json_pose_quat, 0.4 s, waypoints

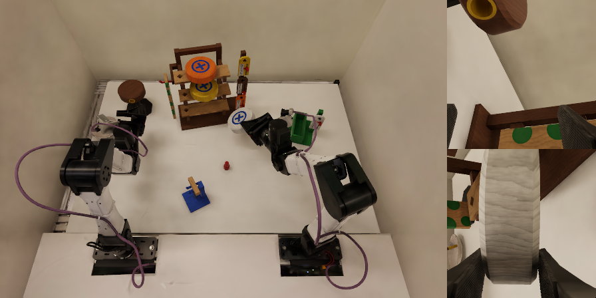R 415 -105 141, 88 35 -32, -10 -52 -85, 34. L 477 308 136, 98 20 -8, 15 -35 92, 71. Camera -166 -8 964, 50 -1 -86, 0 -100 1
{"right": {"position": [0.415, -0.105, 0.141], "rotation": [0.393, -0.760, 0.289, -0.429], "gripper": 0.034}, "left": {"position": [0.477, 0.308, 0.136], "rotation": [0.320, 0.564, 0.470, 0.599], "gripper": 0.071}}

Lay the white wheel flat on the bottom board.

{"right": {"position": [0.398, -0.009, 0.130], "rotation": [0.568, -0.670, 0.343, -0.335], "gripper": 0.000}, "left": {"position": [0.499, 0.349, 0.118], "rotation": [0.438, 0.468, 0.564, 0.521], "gripper": 0.072}}
